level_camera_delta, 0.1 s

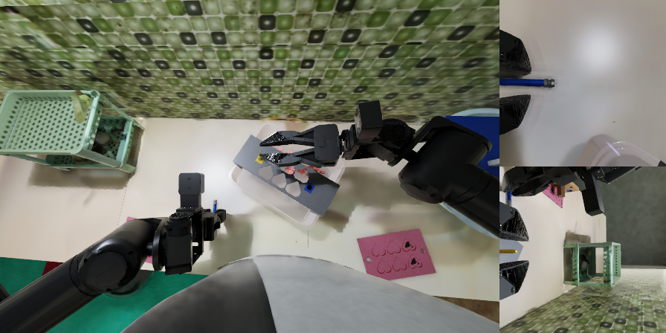R 8 430 156, -97 25 5, 5 0 100, 23. L -150 594 16, 0 96 26, 100 0 -2, 27. Camera 607, -6 96 26, 100 6 0

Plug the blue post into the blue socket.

R500500500500500500501 L499498500500500500496
